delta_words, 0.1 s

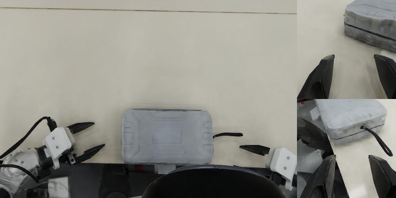R 200 680 62, -82 46 34, 39 1 92, 39. L -119 699 113, 81 35 46, 49 -1 -87, 49. Camera 728, 0 96 27, 100 0 0

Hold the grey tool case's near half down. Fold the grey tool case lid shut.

R right 6 up 10 away 3 tipaway 1 tipleft 1 open 1 L left 20 up 3 ccw 2 tipleft 1 open 1
